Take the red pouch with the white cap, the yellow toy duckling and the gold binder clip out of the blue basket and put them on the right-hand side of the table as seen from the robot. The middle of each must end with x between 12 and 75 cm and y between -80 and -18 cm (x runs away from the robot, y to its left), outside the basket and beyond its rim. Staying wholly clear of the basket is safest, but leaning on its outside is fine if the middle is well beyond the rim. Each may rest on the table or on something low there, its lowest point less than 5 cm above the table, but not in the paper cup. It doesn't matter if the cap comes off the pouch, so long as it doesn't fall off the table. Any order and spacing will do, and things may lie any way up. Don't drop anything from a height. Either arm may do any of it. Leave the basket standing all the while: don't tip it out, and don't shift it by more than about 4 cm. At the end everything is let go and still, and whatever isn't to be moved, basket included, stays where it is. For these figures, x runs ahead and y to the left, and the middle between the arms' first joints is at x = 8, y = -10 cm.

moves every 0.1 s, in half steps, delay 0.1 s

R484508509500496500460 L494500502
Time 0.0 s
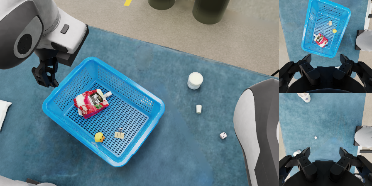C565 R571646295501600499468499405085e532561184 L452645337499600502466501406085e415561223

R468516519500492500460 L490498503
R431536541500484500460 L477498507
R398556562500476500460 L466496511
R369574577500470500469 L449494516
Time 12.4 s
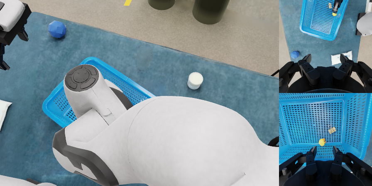C565 R468698312497600496578500438048e531560248 L421641347499600502466501406085e416559227

R488546510
R494522508
R496506508
R496498506
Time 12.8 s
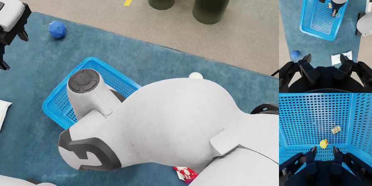C565 R466706312495600493578499438048e530564257 L421641347499600502466501406085e416559227

R497498505
hold
hold
hold
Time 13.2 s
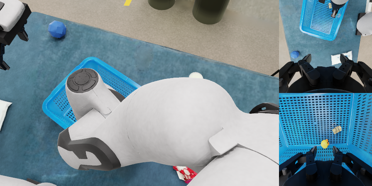C565 R466706313495600494579500438048e530564257 L421641347499600502466501406085e416559227

hold
hold
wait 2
R501518497
R501532497
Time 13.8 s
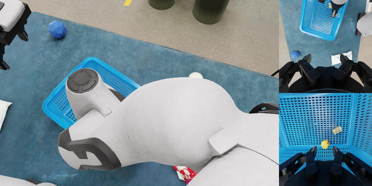C565 R466706313495600494579500438048e529564257 L421641347499600502466501406085e416559227

R499542498
R499546496
R499542496
R497534499
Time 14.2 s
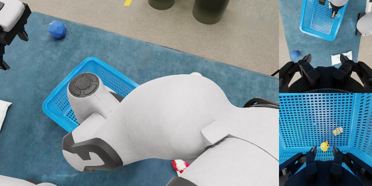C565 R466710313496600495579500438048e529566260 L421641347499600502466501406085e416559227

R496526501
R497522503
R495520504
R495520504
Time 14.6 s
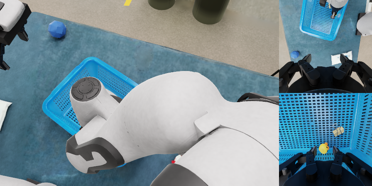C565 R467714313496600495579500438048e528568263 L421641347499600502466501406085e416559227

R495516504
R495512504
R495506504
R496504506
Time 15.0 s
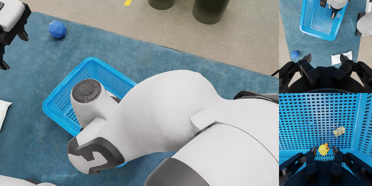C565 R466716312496600494579500438048e527569264 L421641347499600502466501406085e416559227

R497502505
hold
hold
hold
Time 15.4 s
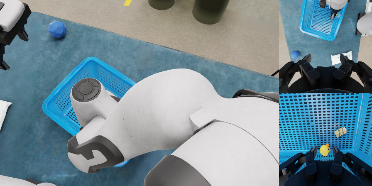C565 R466717313495600494578500438048e527570265 L421641347499600502466501406085e416559227

hold
hold
R499500498499500498460
R499500498499500498460
R499500498499500498460
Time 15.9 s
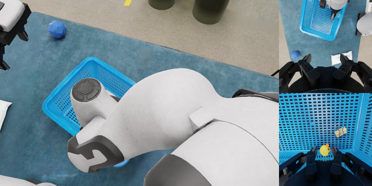C565 R466717313495600494578500438040e527570265 L421641347499600502466501406085e416559227

R502500499500500500465
R502500499500500500474
R502500499500500500475
R502500499500500500475
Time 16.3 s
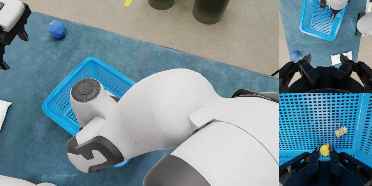C565 R466717313495600495579500438025e527569264 L421641347499600502466501406085e416559227

R504480499
R504460499
R515412500
R525366498
R558338498
R593328495
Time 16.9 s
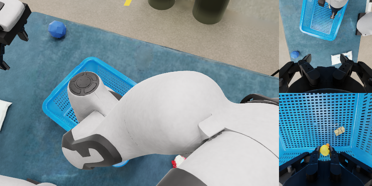C565 R466708315495600494578500437025e529566259 L421641347499600502466501406085e416559227

R639356489
R671388483
R691430479
R698462477
